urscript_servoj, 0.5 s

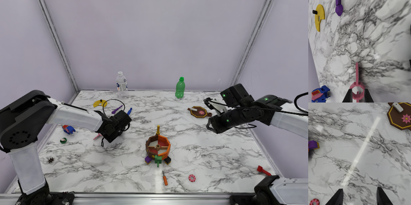R joints 30 66 56 -48 1 2, 254 -255 176, 47 25 -85, 47 -88 0, 39. L joints -44 105 56 -25 -44 2, 332 245 45, 63 38 -68, -38 -62 -69, 17. Camera -174 1 659, 77 -1 -64, 0 -100 1
servoj([0.5306, 1.1542, 0.9724, -0.8376, 0.0188, 0.0348]) # right
rq_move(151) # right
servoj([-0.7669, 1.8404, 0.9710, -0.4345, -0.7699, 0.0344]) # left
rq_move(209) # left

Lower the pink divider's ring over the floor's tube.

servoj([0.5306, 1.1542, 0.9734, -0.8408, 0.0188, 0.0348]) # right
rq_move(150) # right
servoj([-0.6967, 1.8983, 0.9653, -0.3235, -0.7365, 0.0960]) # left
rq_move(213) # left
